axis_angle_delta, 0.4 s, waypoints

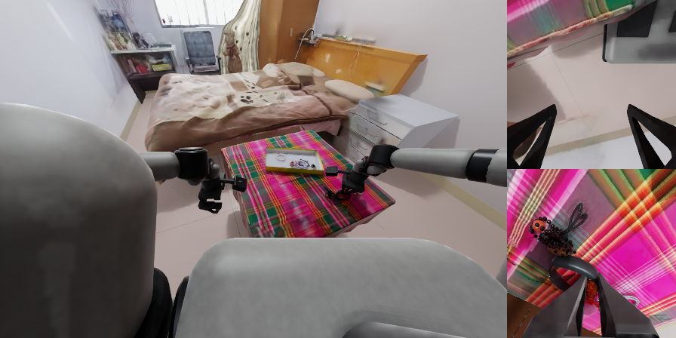R 418 -353 13, -1 0 -100, 90 -45 0, 15. L 334 181 80, -4 -1 -100, -100 -1 4, 89. Base. Camera 68 57 535, 68 -1 -73, 0 -100 1

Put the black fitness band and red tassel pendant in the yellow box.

right position: 0.1 0.1 0.6; rotation: 0.41 -0.24 -0.88 0.1; gripper: 0.0
left position: 0.0 0.0 0.0; gripper: 8.9
